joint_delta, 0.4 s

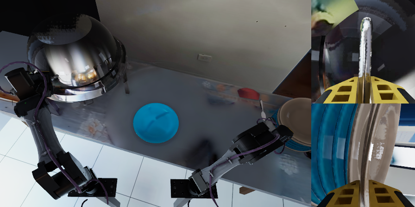R joints -63 116 54 47 0 -91, 246 -701 107, 45 -85 -28, 14 -24 96, 6. L joints 34 73 75 -26 21 -72, 359 403 353, 91 18 -38, 40 -8 91, 10. Camera -166 -40 941, 56 -1 -83, 1 -100 2

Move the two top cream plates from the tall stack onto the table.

R501448433523501502494 L465558666415463481493
